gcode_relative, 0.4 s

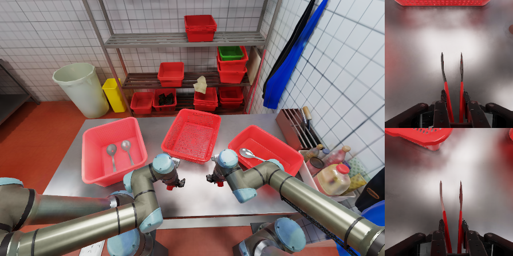R 262 -86 142, 14 1 -99, 8 -100 0, 25. L 252 148 143, 14 -5 -99, -34 -94 0, 24. Camera -94 53 986, 66 -1 -75, -3 -100 -1

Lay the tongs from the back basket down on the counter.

T1 G91 G1 X2.3 Y-3.8 Z13.4 A0.0 B-0.1 C0.3 S24.4
T2 G91 G1 X0.7 Y3.0 Z15.5 A-0.1 B0.0 C0.2 S23.8
